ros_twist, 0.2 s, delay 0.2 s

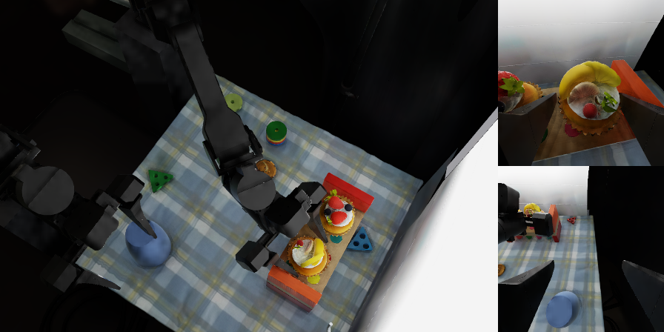R 388 -241 210, 77 2 -64, 3 -100 0, 85. L 600 -62 98, 86 -13 -49, -15 -99 1, 76. Camera 625 -284 932, -22 33 -92, 83 55 0

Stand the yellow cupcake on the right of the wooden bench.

right_twist: {linear: {x: 0.000, y: 0.000, z: 0.000}, angular: {x: 0.00, y: 0.00, z: 0.00}}
right_gripper: {position: 0.086}
left_twist: {linear: {x: -0.107, y: 0.006, z: 0.107}, angular: {x: 0.02, y: 0.01, z: -0.15}}
left_gripper: {position: 0.076}
